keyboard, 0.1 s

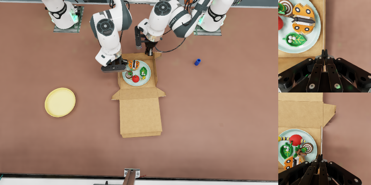R -129 836 427, 0 100 -1, -100 0 -7, 4. L 47 834 541, -14 99 5, -7 -6 100, 4. Camera 927, 0 95 32, 100 0 0

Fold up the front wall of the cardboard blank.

R> a1 f1 z16 L> x4
